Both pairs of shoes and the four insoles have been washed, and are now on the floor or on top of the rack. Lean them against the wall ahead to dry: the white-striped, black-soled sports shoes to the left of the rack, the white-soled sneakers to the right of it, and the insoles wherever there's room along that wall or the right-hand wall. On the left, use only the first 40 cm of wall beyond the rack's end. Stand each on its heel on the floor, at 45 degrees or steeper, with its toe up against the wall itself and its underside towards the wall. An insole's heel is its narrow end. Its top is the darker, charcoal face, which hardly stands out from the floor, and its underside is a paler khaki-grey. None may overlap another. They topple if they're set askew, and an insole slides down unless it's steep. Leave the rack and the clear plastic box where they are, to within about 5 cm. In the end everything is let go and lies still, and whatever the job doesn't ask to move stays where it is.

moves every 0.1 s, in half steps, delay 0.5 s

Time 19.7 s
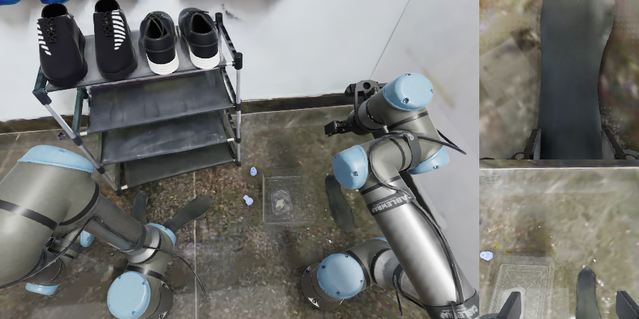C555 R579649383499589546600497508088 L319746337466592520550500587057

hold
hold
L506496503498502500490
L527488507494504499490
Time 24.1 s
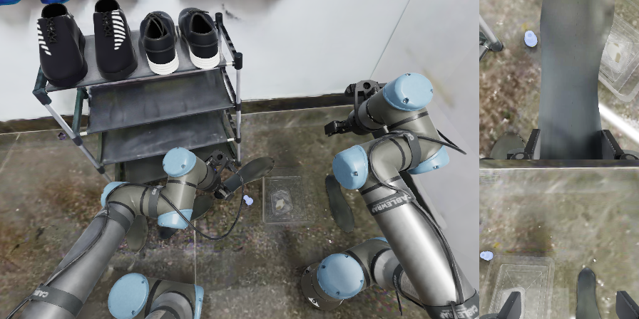C555 R579649383499589546600497508088 L496693357543588520557491418057

L508496499
hold
hold
hold
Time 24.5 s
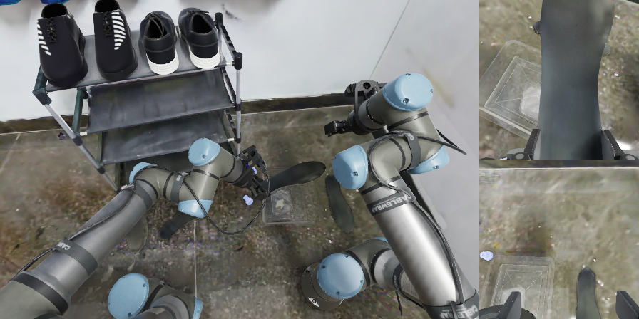C555 R579649383499589546600497508088 L523687353561579507532484406057

hold
R498500500
R494502499498504504500
R486506496495510507500
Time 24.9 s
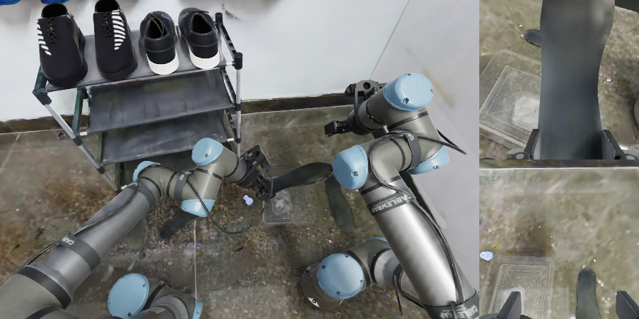C555 R579649383499589546600497508088 L524686352562578507530484406057

R479508493490516513500
R471510492488522515500
R465510492484526518500
R459512487481530520500
R456514485479534522500
R452514482478540519500
R448514480476542519500
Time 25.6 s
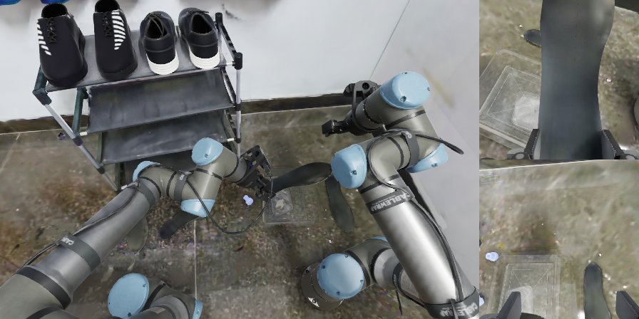C555 R576651382497591542600504499088 L524686352562578507530484406057

R447512475474546519500
R447512473472546519500
R447510471470548515500
R449508470468550512500
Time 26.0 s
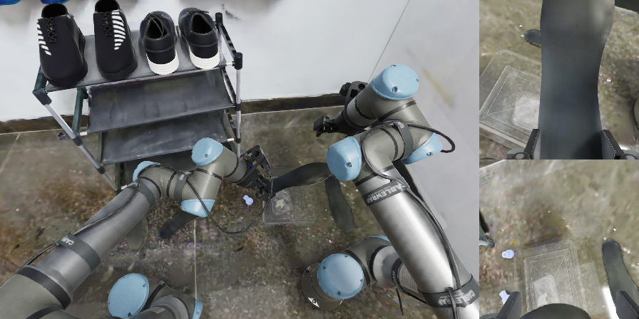C555 R568653380492595531596515477088 L524686352562578507530484406056

R450508468469550510500
R451506468469550508500
R453504468469548504500
R455502468469546502500
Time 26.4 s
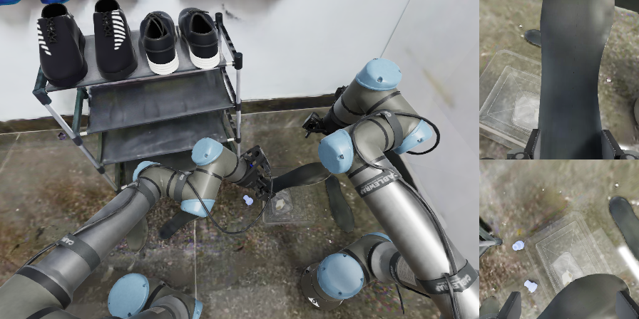C555 R559655375489598517583519447088 L524686352562578507530484406056

R459500471472542501500
R463500471474540499500
R469498476478536497500
R472498479480530498500
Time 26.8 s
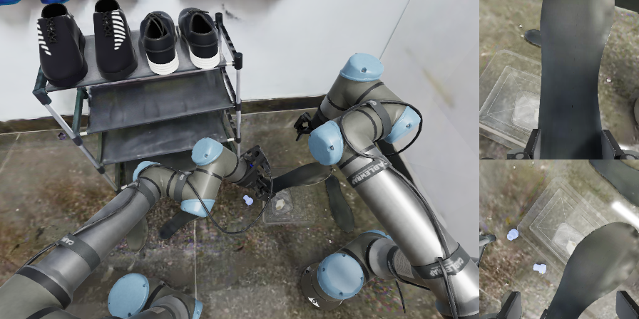C555 R550657369486599501560509421088 L524686352562578507530484406056

R478498483484524498500
R484498486488518497500
R491500491494510497500
R497500496
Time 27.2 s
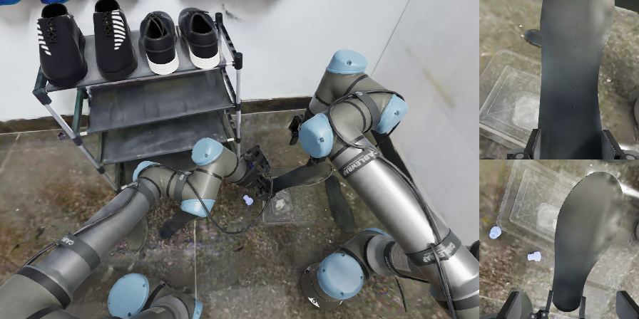C555 R543657364485598488538494408088 L524686352562578507530484406056

R500500500
hold
hold
hold
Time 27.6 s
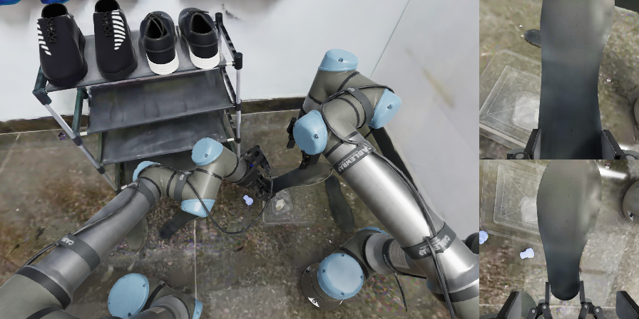C555 R540656361485597482526486404088 L524686352562578507530484406056

R496518500
R487562494498502502500
R478614485
R477646475496502503500
R483642472
R491604475
R495548487
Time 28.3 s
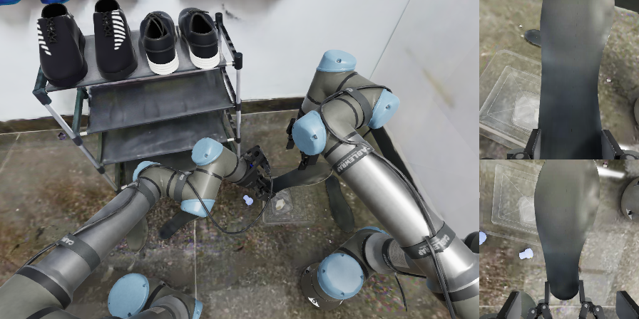C555 R539660361485597481525486404088 L524686352562578507530484406056

R498510496
hold
hold
hold
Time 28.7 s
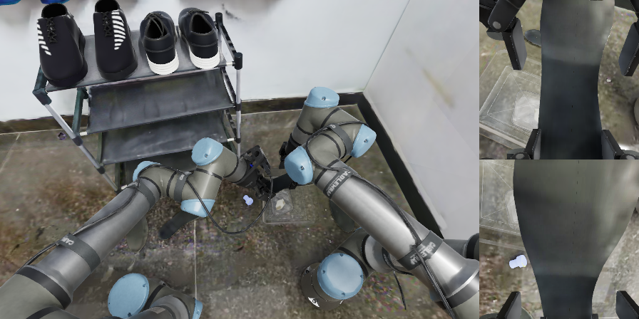C555 R536685356483596479525484404088 L524686352562578507530484406056

R500500500500500500460
R500500500500500500460
R500500500500500500460
R500500500500500500460
R500500500500500500460
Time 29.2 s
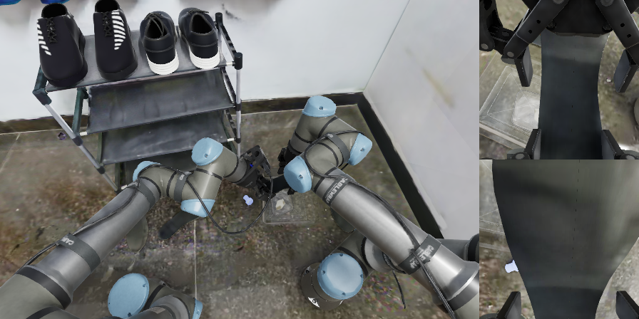C555 R536686356483596480525484404088 L524686352562578507530484406056

R500500500500500500460
R500500500500500500460
hold
hold
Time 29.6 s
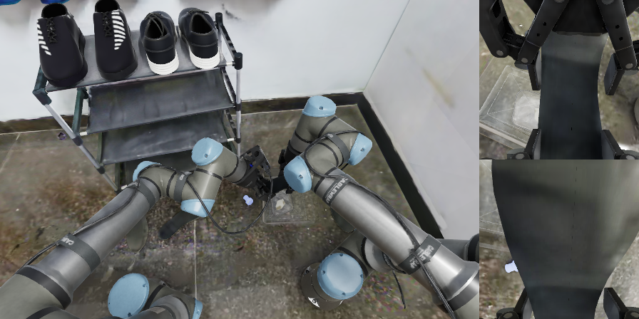C555 R536686356483596479525484404068 L524686352562578507530484406056

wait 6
L502500500500500500532
L502500500500500500532
L502500500500500500532
L500500500500500500526
L488476499500500500514
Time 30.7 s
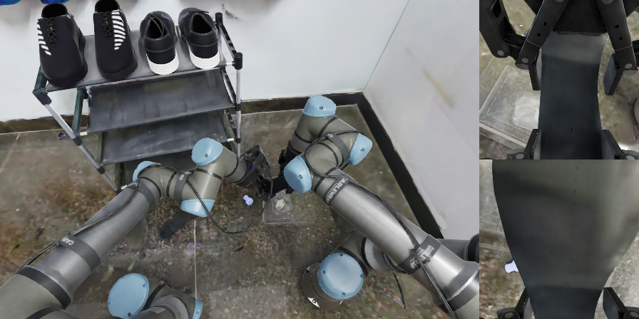C555 R536686356484596479525484404068 L524686352562578507530484406056

L476452497
L464430498
L460428497
L449426506503506504477
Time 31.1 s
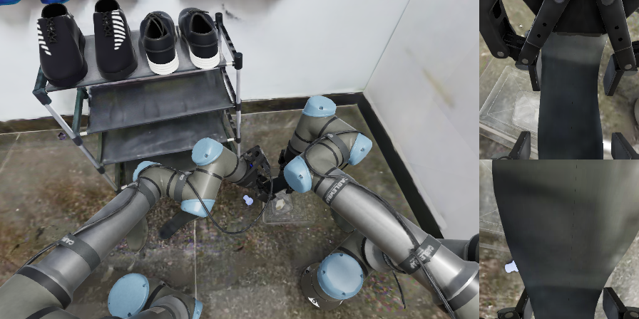C555 R536686356484596479525484404068 L524686352562578507530485406087

L438426513507510509477
L430428514511516511460
L426432509512518514462
L453458506509512509471
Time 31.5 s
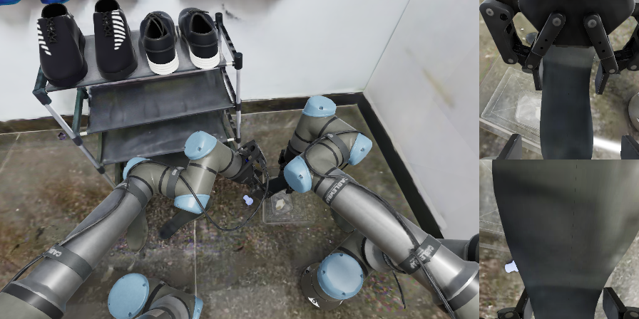C555 R536686356484596479525484404068 L519676352562578507530484406088

L479484504503506504482
hold
hold
hold
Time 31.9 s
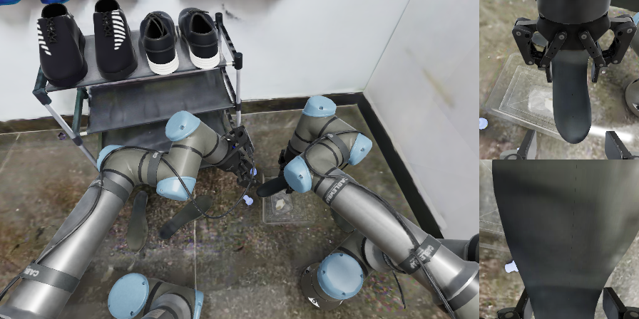C555 R536686356484596479525484404068 L507663353558582506523491403053

hold
L493494507502500502500
L477478521511502505500
L452454545523508513500
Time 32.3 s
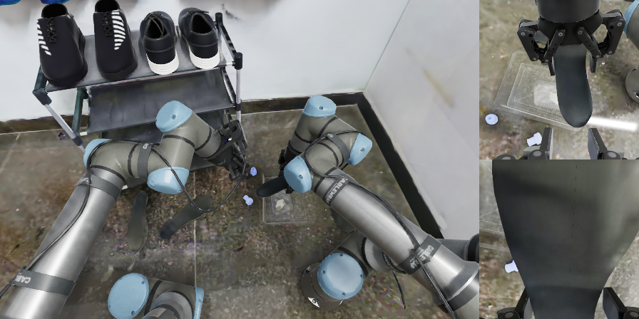C555 R536686356484596479525484404068 L504661354556583506520493402036

L426430564534512522500
L400406575539516531500
L378386576542518537500
L358370572543520545500
L346358560542522551500
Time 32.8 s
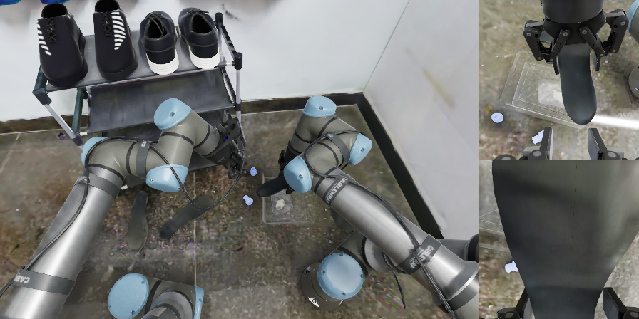C555 R536686356484596479525484404068 L501657357554584510519500402036

L337350545539520557500
L334346524533520558500
L340348505527516560500
L353358486519514557500
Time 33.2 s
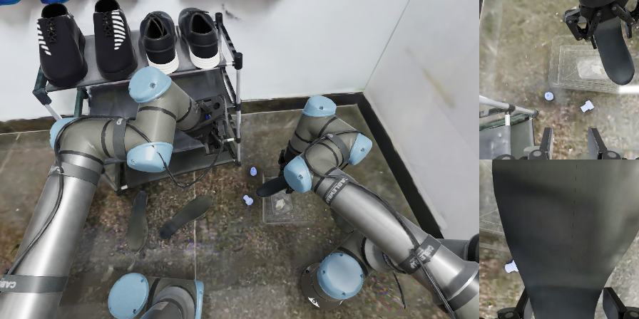C555 R536686356483596479525484404068 L480637371536589528504528404036

L372372476514510552500
L395392469509508543500
L423418471504504533500
L452450480502502520500
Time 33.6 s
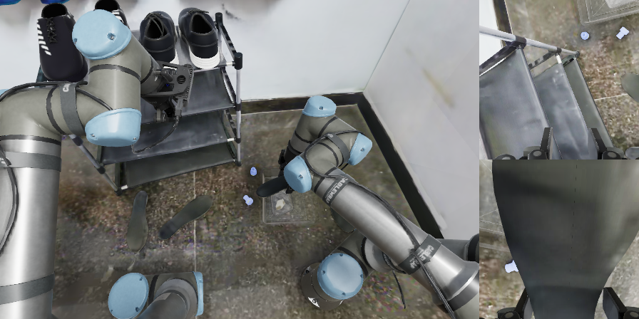C555 R536686356483596479525484404068 L449609377507589545478546414036

L479478491501500510500
L494496497
hold
hold
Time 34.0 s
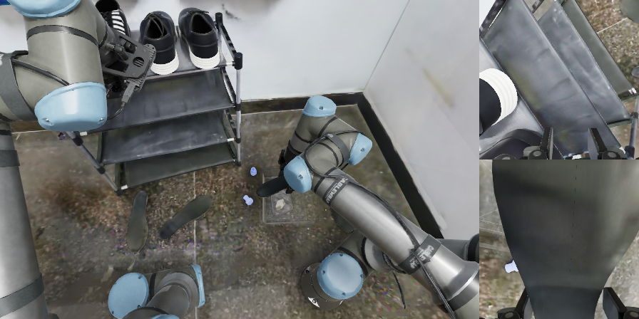C555 R536686356483596479525484404068 L429589372484584552461543419036

hold
hold
R503500512
R511504546507500495490
